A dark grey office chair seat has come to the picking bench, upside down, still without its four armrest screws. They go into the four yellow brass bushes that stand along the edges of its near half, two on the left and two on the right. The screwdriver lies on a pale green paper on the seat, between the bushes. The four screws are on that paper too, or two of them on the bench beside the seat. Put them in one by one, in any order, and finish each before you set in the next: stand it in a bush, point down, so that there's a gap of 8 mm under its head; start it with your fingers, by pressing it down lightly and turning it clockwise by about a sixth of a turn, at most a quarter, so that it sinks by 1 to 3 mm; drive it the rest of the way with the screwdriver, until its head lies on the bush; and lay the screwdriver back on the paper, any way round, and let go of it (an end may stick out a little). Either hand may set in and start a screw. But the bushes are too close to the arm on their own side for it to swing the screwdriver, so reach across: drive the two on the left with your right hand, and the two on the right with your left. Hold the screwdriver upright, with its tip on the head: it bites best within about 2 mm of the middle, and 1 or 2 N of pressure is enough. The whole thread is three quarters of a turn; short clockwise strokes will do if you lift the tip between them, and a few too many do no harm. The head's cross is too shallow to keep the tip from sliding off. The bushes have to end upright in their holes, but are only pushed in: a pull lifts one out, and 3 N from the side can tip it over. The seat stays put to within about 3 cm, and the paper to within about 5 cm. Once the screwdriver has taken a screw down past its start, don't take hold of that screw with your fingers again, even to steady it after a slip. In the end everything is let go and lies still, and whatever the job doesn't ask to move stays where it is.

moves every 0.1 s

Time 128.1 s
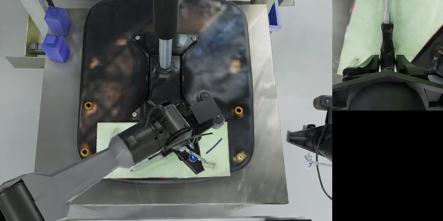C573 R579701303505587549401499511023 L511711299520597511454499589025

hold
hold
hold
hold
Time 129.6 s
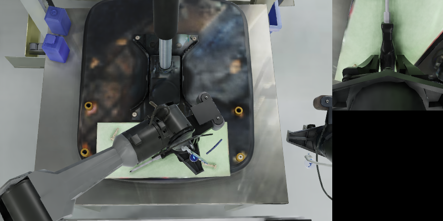C573 R579701303505587549401499511023 L511714299516598509454500589031

L501503500500500500512
L501503500
L501503500
L501503500
L501502500
hold
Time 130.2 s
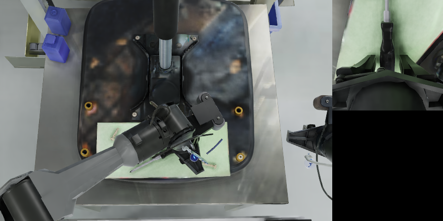C573 R579701303505587549401499511023 L511714299517598509454499589037

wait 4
R495497500499496499500 L501488500501500499500
R489494499498491498500 L501477500502500497500
R481495497497484497500 L492467502502495494500
R475498495496480497500 L481460503503490491500
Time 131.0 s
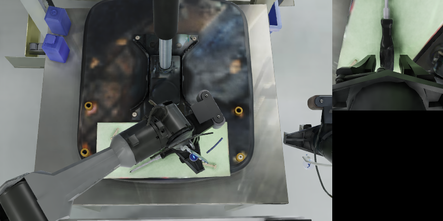C573 R576699303502587548400501501023 L511709300520597512452499588037

R472501494496479497500 L469465505502485491486
R472502494496480498500 L460475506500482493486
R477502494496484499500 L465484506499484495493
R477502494496485500500 L466489506500484496500
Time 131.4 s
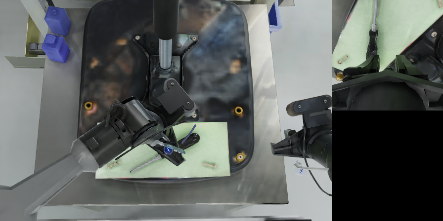C573 R568699301494589546402504480023 L498702302523596517438501578024

R476503494496484500500 L464491506500484496500
R476504494496484500500 L464492506500484497500
R476505493495484500500 L462493508501484497500
R475505492495484500500 L461495509502484497500
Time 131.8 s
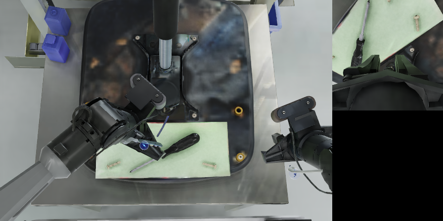C573 R561700299487590542407503464023 L485699303522595521425503566024

R475505492495484500500 L461497509502485498500
R475506492495484500500 L460498509503484498500
R474506491495484500500 L459499509503484498500
R475506491495484500500 L460500509503484498500
